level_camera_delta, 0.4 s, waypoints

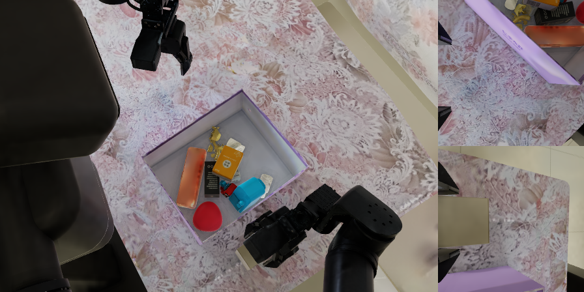R 90 884 76, -41 87 -28, -56 -1 83, 64. L -118 774 470, -4 98 -17, -98 0 21, 70. Camera 955, 0 94 34, 100 0 0

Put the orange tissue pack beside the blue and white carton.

R503487504501498499505 L500500500500500500501
